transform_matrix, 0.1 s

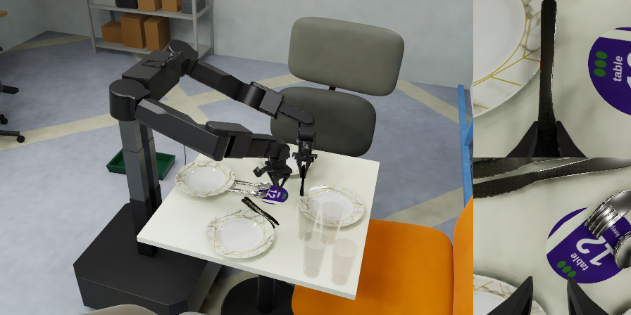R 522 -33 91, 2 -3 -100, -74 67 -3, 29. L 590 113 53, 13 -65 -75, -97 -22 2, 14. Camera 880 -1459 1221, -29 77 -56, 94 35 0
right matrix: -0.673 -0.739 0.019 0.522 -0.739 0.673 -0.025 -0.033 0.006 -0.031 -0.999 0.091; gripper: 0.029
left matrix: 0.182 -0.974 0.132 0.590 -0.724 -0.223 -0.652 0.113 0.665 0.023 -0.746 0.053; gripper: 0.014

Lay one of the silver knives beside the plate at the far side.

right matrix: -0.813 -0.583 -0.003 0.498 -0.583 0.813 -0.010 -0.035 0.008 -0.006 -1.000 0.088
left matrix: 0.332 -0.900 0.283 0.610 -0.648 -0.436 -0.625 0.119 0.686 0.024 -0.727 0.059; gripper: 0.000
